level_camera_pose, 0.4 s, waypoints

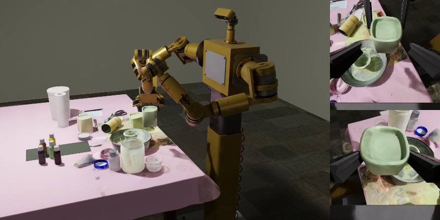R -84 676 1826, 1 71 -70, -100 1 -1, 85. L -84 639 1745, -1 71 70, 100 -1 3, 91. Camera 861, 0 34 94, 100 0 0
R479669707501571430400501499085 L479660686499571570600499503091

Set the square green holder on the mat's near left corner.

R478669707500571430400500500044 L478659689501571571600500499091
